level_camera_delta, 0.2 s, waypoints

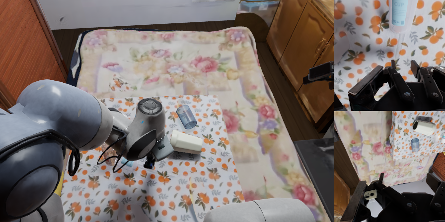R 424 500 496, -29 85 43, -96 -29 -7, 88. L -55 870 443, -3 100 2, 20 -1 98, 39. Camera 958, 0 78 62, 100 0 0

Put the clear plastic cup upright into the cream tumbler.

R500500500500500500500 L458471511502499511540
